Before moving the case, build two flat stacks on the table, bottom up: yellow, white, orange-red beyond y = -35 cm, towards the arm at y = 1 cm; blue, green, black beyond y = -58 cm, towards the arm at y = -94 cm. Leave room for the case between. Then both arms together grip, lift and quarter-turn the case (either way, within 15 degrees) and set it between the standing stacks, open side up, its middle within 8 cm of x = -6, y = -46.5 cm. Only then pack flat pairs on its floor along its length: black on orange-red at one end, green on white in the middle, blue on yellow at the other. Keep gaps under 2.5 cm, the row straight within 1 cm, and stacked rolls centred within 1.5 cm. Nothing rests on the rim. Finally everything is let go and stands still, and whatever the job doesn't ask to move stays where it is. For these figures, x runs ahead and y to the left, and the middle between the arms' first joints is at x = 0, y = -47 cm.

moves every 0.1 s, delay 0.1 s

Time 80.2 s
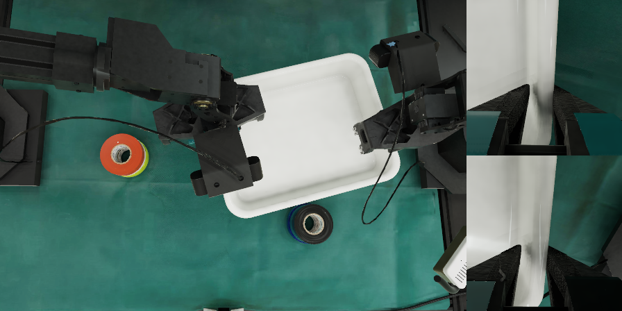C580 R565643282499600500596501529017 L493642283501600501404501471015

R478496515501484500490 L484492471499483498490
R483496512501488500490 L488493477499487498490
R480496512501487500490 L487494476499486498490
R475496515501484501490 L484496470499483499490
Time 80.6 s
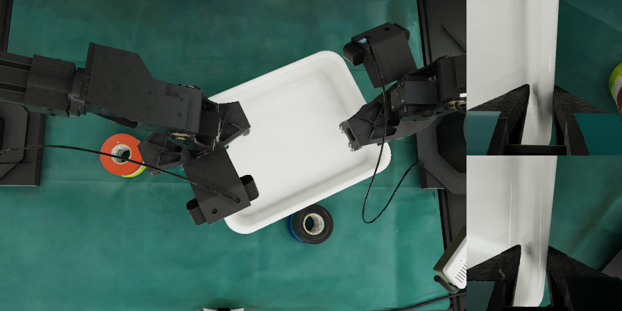C580 R560643286500600500590500544017 L488642275501600501411501455015

R469496518501480501490 L483497464499479499490
R468497518501479501490 L483499462499478499490
R466497517501479500490 L484501463498478500490
R464497517501480501490 L485502464498479500490
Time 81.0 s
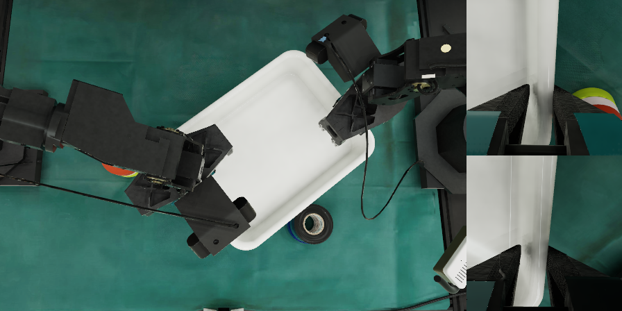C580 R549643291500600500575500566017 L483643262501600501425501434015

R463498516501480501490 L486503464498478501490
R461498516501479501490 L488503464498478500490
R460499515502479501490 L490504465498478500490
R459499514502479501490 L493506466498478500490
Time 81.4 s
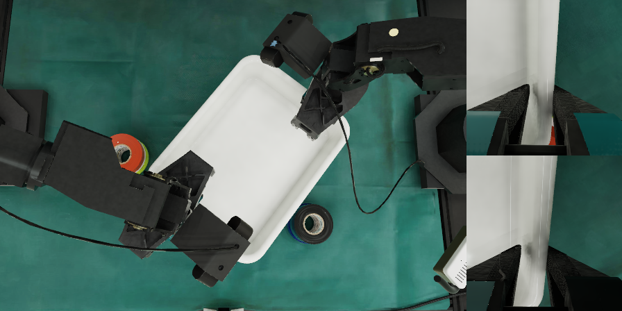C580 R537645296500600499557501582017 L479644251501600500444501417015

R459501513502478501490 L496509467499478500490
R458503513502478501490 L499510468499477500490
R472500510502485501490 L500506477498485500490
R474502510502485501490 L505508480498485500490
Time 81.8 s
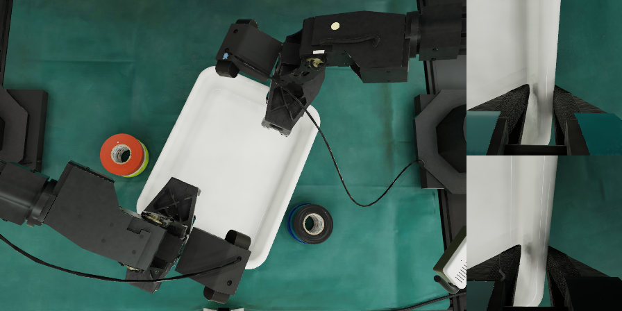C580 R524648299501600499537500593017 L478648243500600501464501407015

R472506511502482501490 L510512478498482499490
R477503509502486502490 L508509482498486499490
R486507506501492502490 L505514488498492499490
R491511505502495503490 L504517491498495499490
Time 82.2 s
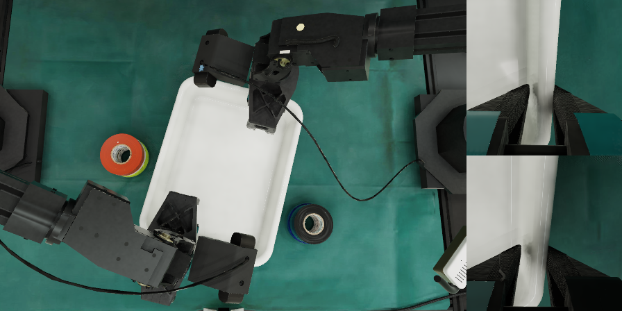C580 R518653301502600499523500597017 L480653239499600501478501402015

R492513505502497503490 L503519492498496499490
R494511504501498503490 L501517493498497499490
R495507504501498503490 L501513493498497498490
R495502504501498503490 L501508494498498498490
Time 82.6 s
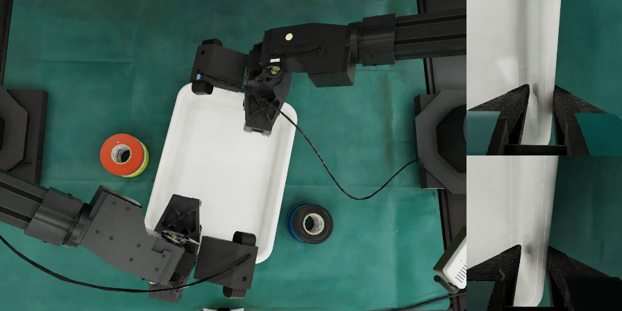C580 R517660301502600499521500598017 L481659238499600501480501402015

R496500504501499503490 L500507494
R496500504501499503490 L501506495
R496501504501499503490 L501507494
R496501504502499502490 L501507494
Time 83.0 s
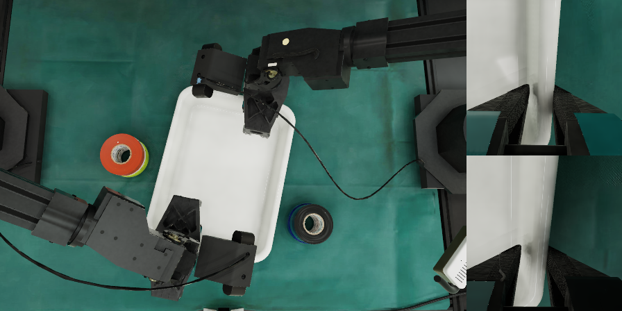C580 R517663301502600499521500598017 L481662238499600501481501402015

R497501504502499502490 L501507495
R496498504501499503490 L501505495
R497499504 L501504495
R497498504501499503490 L501503495
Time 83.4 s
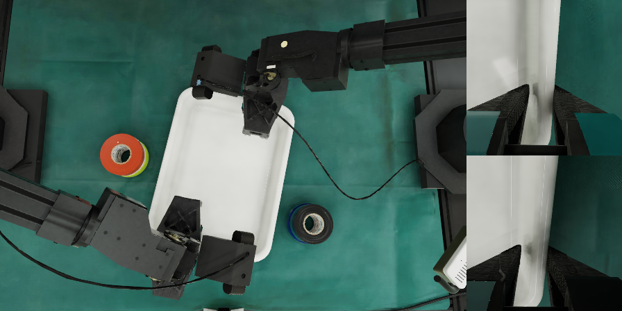C580 R517663301502600499520500598017 L481663238500600501481501402016

R497499503 L500502495
R496498503 L500502495
R496498504 L500501495
R497498504 L500500495
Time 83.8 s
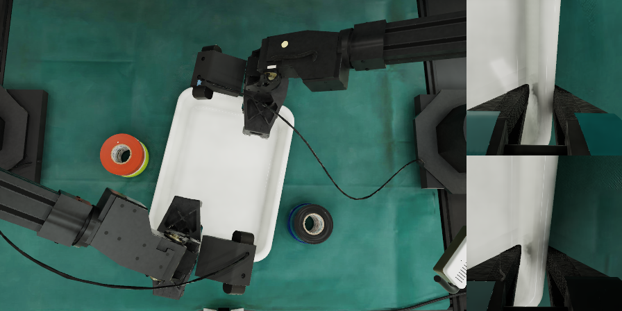C580 R517663301502600499520500598016 L481664238500600500481500402016

R497498504 L501500497
R497498504 L500500496
R497498504 L499500497
R496498504 L500499498
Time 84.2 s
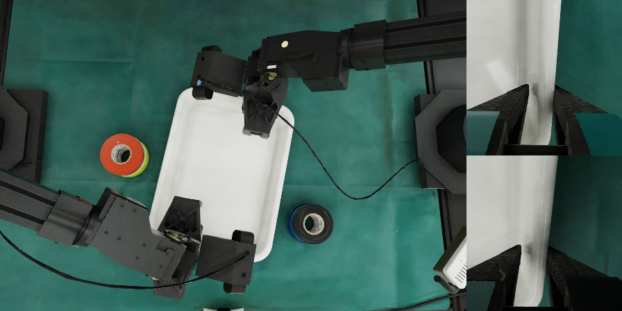C580 R517663301501600499520500598016 L481664238501600500482500402016

R497498504 L499500497
R497498504 L499500498
R497498503 L499500498
R497498504 L499500498
R497498503 L499500498
R498499504
R498499504501500502530 L499500498500500500531
R497498504501500502530 L499500498500500500531
R497496504501500502523 L499500499500501500524
R497494503501500502505 L500499501501502500505
R497494502 L500499502
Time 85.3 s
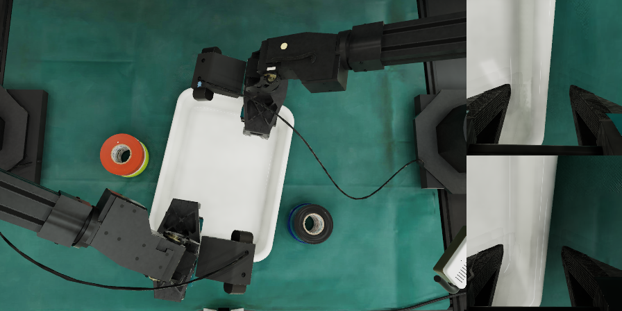C580 R517664301501600500519500598045 L481664236500600498484498401045

R498495502 L501498502
R498495501 L501498501
R498495501
R498496501
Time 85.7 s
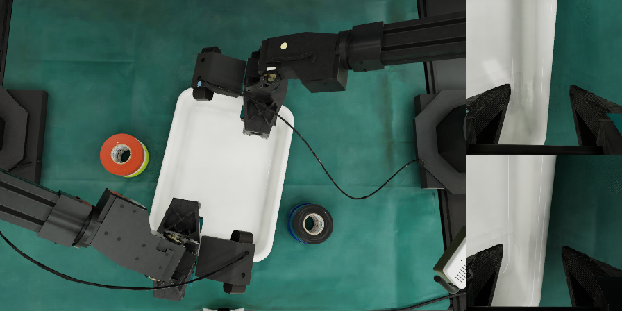C580 R517664302501600500519499598045 L481664237500600499483499401045

R495480501500500503500 L505482498499501498500
R490464502501500505500 L509464496498500496500
R492454498500506505500 L509451497498505495500
R496452494500511503500 L505446499498511495500
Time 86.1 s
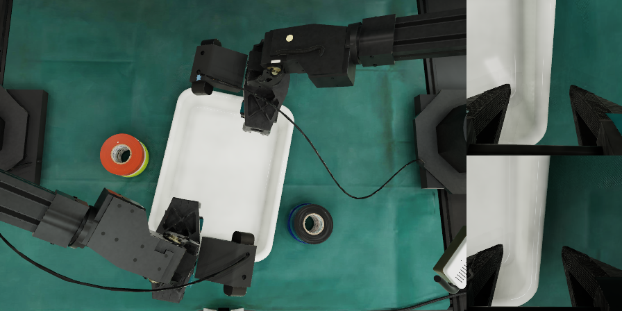C580 R516655302498600501521499598045 L481658237501600499481499402045

R504461482499516502500 L496455508499516496500
R509470471499519501500 L489463515499519497500
R507483475499512501500 L492477513499512498500
R512494472499511499500 L487486518500512500500
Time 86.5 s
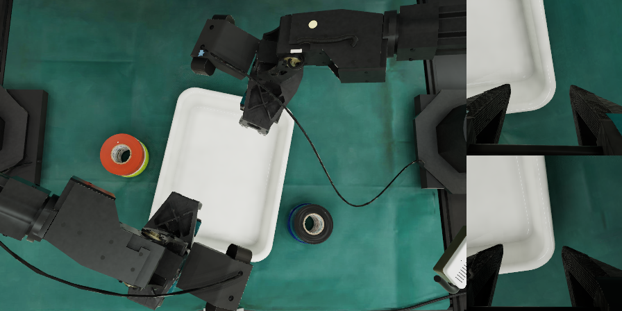C580 R517643296495600501541501591045 L479646239503600498459499409045

R518499469499516498500 L482492525500515500500
R515500475499512498500 L485493520500511500500
R515502471499511499500 L485495522500511500500
R519504469499516498500 L481497524500515500500
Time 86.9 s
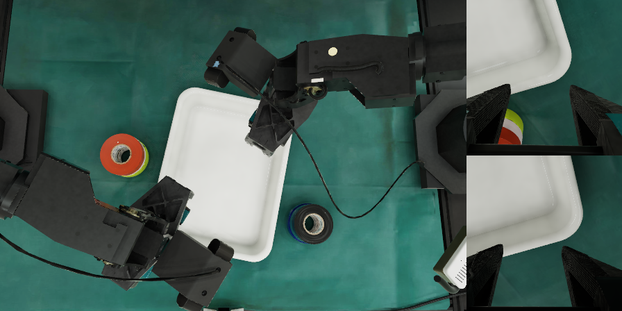C580 R522642288497600501557501582045 L473644245502600499444500417045

R515504474500512498500 L486497520500511500500
R516505471500511498500 L484498521500511500500
R518506468500515498500 L481501523500515500500
R515505474500512499500 L485501519500511500500
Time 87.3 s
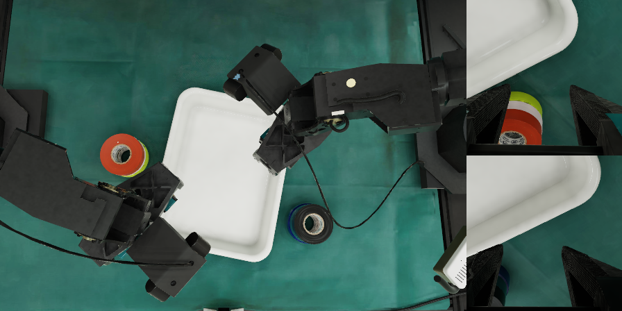C580 R528643278498600501573501568045 L466645252501600499428500431045

R516505472500511499500 L484502522500511500500
R519507470499515498500 L480503525500515501500
R515507476500511498500 L485502520500511501500
R516507471500512498500 L484502521500512500500
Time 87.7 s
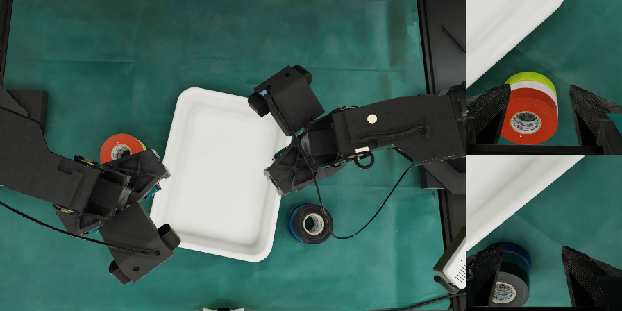C580 R533643269499600501583501555045 L460645259500600500417500444045

R518507468500516498500 L480503524500516500500
R515506474500511498500 L485502519500511500500
R516506473500511498500 L485503520500510501500
R516507474500514499500 L483504520499513501500
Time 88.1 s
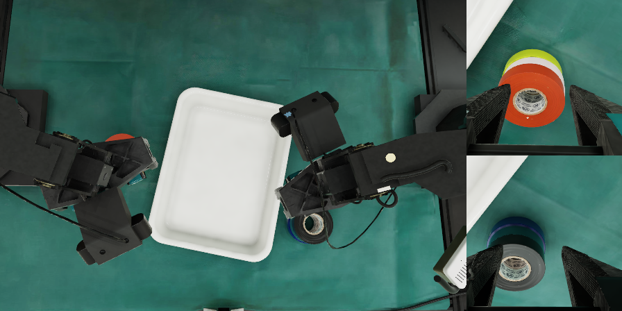C580 R537644260499600501592501538045 L454646265500600500408500461045

R515507476501512499500 L485504519499511501500
R514509478501509498500 L487505516500509501500
R512509482501508498500 L488506514500508500500
R511511485501508498500 L489506513500507501500
